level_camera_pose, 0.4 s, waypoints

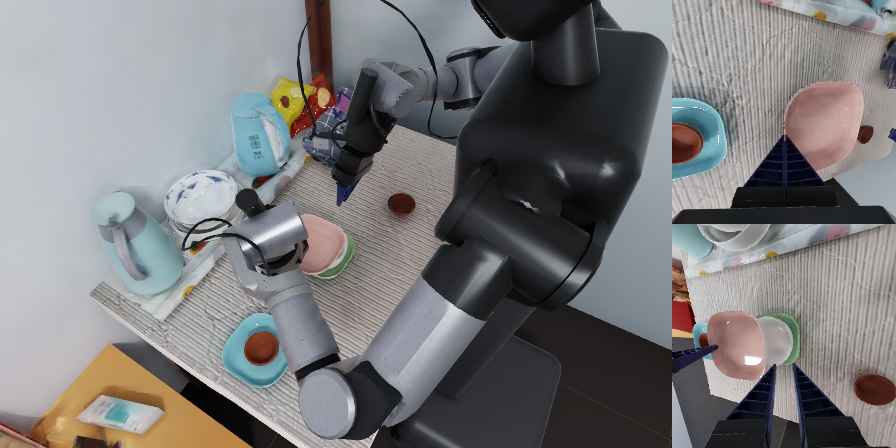R 10 741 625, -34 93 -17, 49 32 81, 25. L -94 778 465, 2 93 38, 47 -34 81, 2. Camera 894, 0 80 60, 100 0 0
R502685406466593483549532581025 L476694366502593538547466581002

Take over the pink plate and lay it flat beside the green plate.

R503684406465592482548534581026 L481695374503593537549466580000
